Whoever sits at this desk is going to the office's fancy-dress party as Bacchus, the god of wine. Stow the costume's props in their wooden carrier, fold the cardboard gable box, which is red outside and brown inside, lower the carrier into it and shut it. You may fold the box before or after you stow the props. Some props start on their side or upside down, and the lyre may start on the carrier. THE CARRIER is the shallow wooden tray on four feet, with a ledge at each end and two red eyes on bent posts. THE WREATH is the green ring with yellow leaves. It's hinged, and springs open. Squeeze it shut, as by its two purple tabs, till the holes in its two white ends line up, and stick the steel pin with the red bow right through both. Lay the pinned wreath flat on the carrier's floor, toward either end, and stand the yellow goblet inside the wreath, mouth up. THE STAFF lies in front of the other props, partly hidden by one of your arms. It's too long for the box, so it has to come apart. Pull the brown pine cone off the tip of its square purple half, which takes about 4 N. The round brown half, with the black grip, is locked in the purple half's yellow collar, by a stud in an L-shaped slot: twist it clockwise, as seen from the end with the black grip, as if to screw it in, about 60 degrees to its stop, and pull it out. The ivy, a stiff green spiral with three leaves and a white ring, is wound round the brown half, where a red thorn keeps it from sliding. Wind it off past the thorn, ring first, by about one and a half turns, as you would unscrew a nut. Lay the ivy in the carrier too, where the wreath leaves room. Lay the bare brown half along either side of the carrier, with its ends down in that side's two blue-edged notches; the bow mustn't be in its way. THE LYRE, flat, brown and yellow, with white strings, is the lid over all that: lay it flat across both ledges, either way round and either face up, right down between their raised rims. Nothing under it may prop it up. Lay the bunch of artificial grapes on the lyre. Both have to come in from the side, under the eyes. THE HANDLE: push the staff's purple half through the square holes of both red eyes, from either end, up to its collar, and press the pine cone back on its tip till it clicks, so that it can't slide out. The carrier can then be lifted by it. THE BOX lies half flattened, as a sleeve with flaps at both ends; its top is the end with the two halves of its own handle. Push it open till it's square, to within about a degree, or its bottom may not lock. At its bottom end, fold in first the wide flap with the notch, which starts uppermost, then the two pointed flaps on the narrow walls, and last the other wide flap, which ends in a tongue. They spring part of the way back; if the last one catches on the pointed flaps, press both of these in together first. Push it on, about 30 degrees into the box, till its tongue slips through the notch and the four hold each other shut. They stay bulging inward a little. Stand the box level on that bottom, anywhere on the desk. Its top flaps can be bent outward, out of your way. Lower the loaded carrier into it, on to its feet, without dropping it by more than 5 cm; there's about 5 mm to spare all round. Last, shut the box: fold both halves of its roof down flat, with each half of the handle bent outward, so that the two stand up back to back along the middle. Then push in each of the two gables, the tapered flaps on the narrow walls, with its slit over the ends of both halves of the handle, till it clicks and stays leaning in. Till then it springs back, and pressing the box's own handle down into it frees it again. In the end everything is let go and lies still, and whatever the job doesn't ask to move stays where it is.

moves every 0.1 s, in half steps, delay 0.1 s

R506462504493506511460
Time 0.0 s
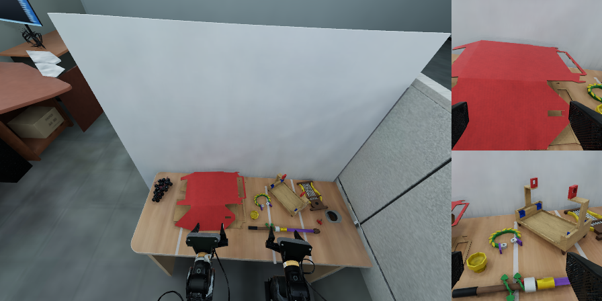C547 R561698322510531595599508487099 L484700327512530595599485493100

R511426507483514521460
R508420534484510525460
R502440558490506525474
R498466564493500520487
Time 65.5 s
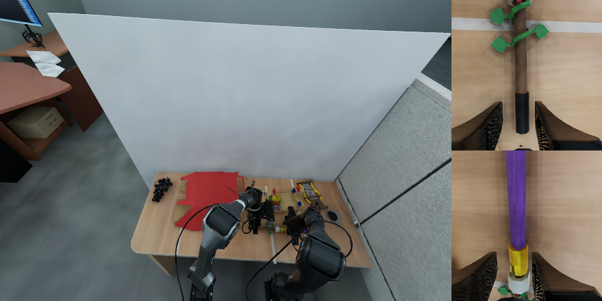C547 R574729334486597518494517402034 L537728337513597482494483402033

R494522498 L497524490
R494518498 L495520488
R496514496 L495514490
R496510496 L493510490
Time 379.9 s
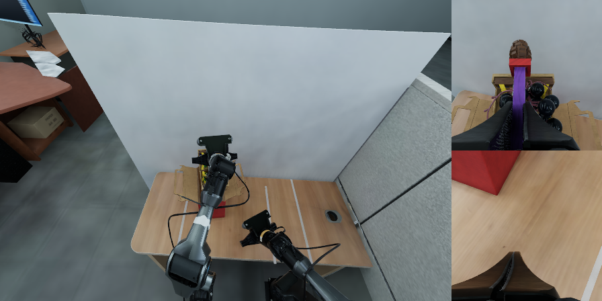C547 R527707326474581552589500546000 L485640375483560578598503519011

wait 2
L492508501498504496490
L482516503494508494490
L480524507491512493490
L485532511489514493490
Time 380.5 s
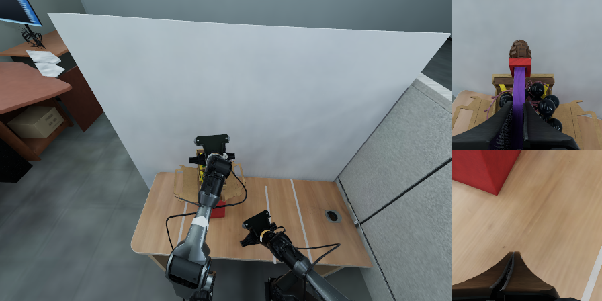C547 R527707326474581552589500546000 L482640375486562577599502517011

L495538512487510493490
L503544514486506495490
L509548517484504495490
L509554519482502495490
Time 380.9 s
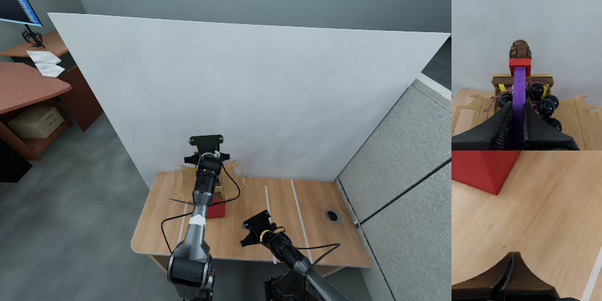C547 R527707326474581552589500546000 L480643377489565575599501513011

L511558513482502495490
L508556505484502495490
L506556504486502495490
L507558508486502495490
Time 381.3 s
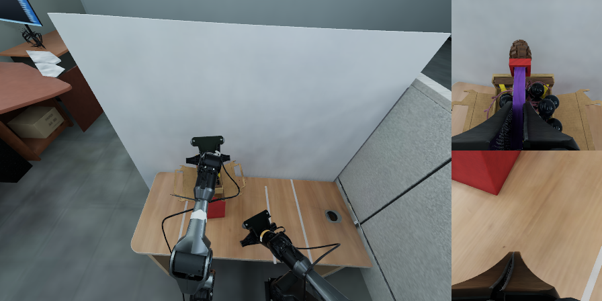C547 R527707326474581552589500546000 L480649378490570571599501513011

L509554509488502495490
L509548511490502495490
L509544509492500495490
L509536507492500495490
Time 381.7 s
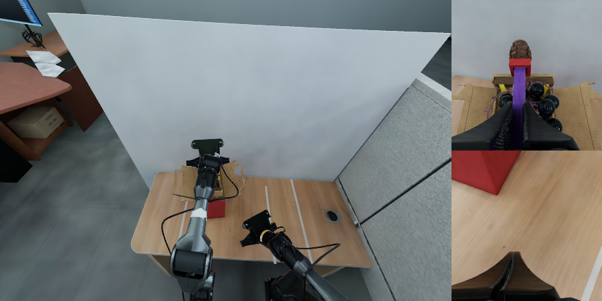C547 R527707326474581552589500546000 L480654378491572568599501513011

L508536505494500494490
L508536505494500494490
L508540505494500494490
L508538503494500494490
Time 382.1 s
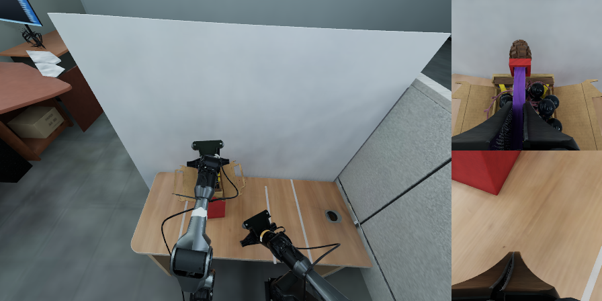C547 R527707326474581552589500546000 L480657379491573567599502512011

L508532503494500494490
L508524501496500494490
L508520501496500494490
L508520501496500494490
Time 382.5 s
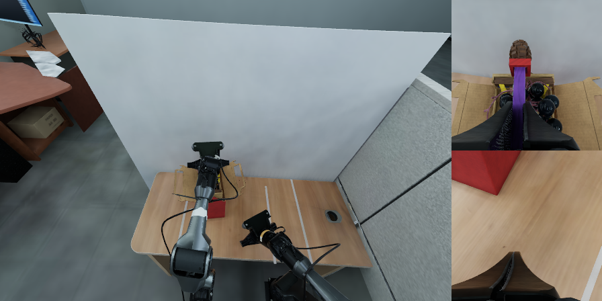C547 R527707326474581552589500546000 L480658379491573567599502512011

L508520501496500494490
L508520501496500494490
L506516502496498496490
L504512502
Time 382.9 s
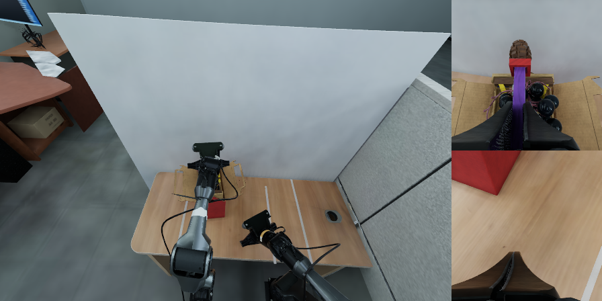C547 R527707326474581552589500546000 L481660379492574566599500512011

L502506502
hold
hold
hold
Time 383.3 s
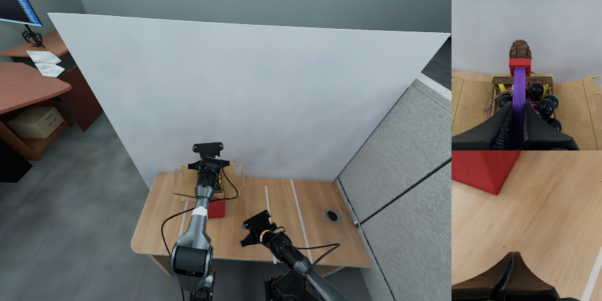C547 R527707326474581552589500546000 L481661379492575566599499513011

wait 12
L502506498
L502514498
L504520498502500498490
L504522496
L504530498
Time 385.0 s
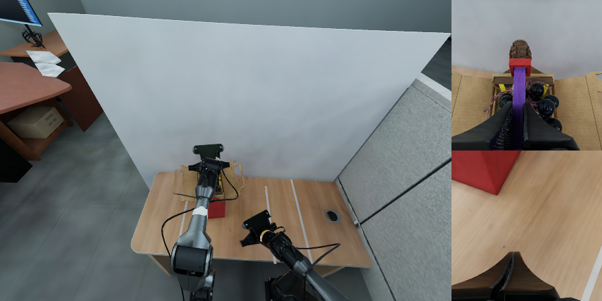C547 R527707326474581552589500546000 L481665379492576564599500513011

L504538498
L502548500
L502552500
L500552500
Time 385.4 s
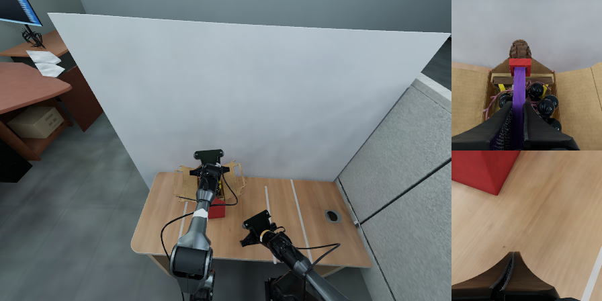C547 R527707326474581552589500546000 L481673378492576564599500513011

L502550500
L500548502506502500490
L500548502506502500490
L500550502
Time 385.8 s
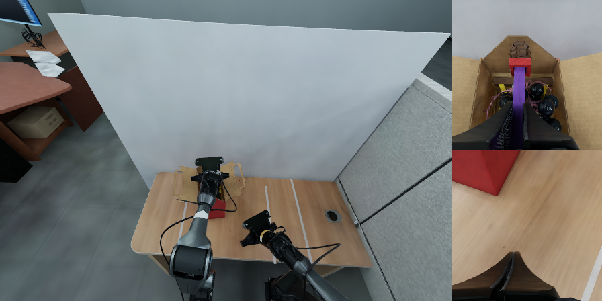C547 R527707326474581552589500546000 L481683378492576564599500513011

L500552502
L498534502
L500534504
L500532504
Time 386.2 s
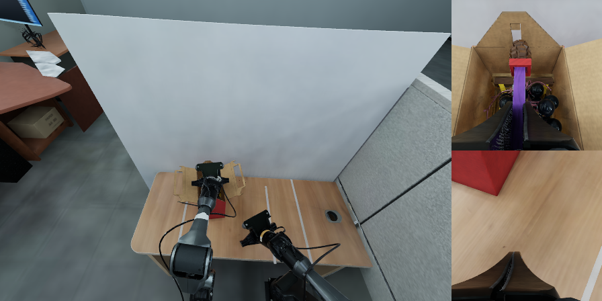C547 R527707326474581552589500546000 L481689378492575566599500512011

L500536502
L500528502
L498522500
L500520502
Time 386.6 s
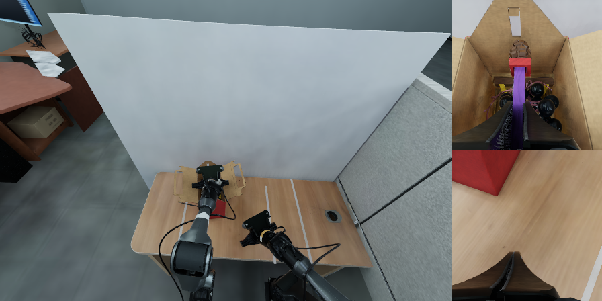C547 R527707326474581552589500546000 L481694378492575566599500513011

L500520500
L498522500
L498518500
L498518500
